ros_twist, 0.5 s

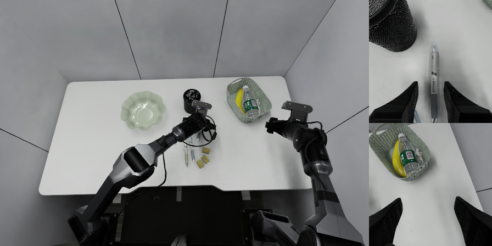R 321 -383 225, 56 -14 -82, -24 -97 0, 73. L 415 -99 51, 39 -12 -91, -29 -96 0, 34. Camera 17 -36 899, 43 1 -90, -2 -100 -2

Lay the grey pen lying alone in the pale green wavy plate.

right_twist: {linear: {x: 0.001, y: -0.001, z: 0.000}, angular: {x: 0.00, y: 0.00, z: 0.00}}
right_gripper: {position: 0.073}
left_twist: {linear: {x: 0.001, y: -0.002, z: -0.005}, angular: {x: 0.00, y: 0.00, z: 0.00}}
left_gripper: {position: 0.033}
